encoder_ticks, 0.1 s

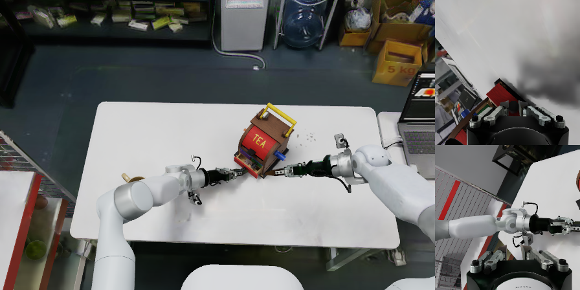R joints 47 37 -110 78 114 -31 -59, 500 -141 284, 3 92 -40, 44 -37 -82, 24. L joints 167 81 -58 -47 24 5 -44, 615 -76 30, 35 -85 -40, 48 53 -70, 17. Camera 48 -13 1338, 46 3 -89, 3 -100 -2
2581,2471,792,2938,3348,1693,1373,24,3945,2971,1388,1512,2319,2104,1545,17

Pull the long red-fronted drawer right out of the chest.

2581,2471,792,2938,3348,1693,1373,25,3949,2974,1388,1522,2319,2098,1545,14
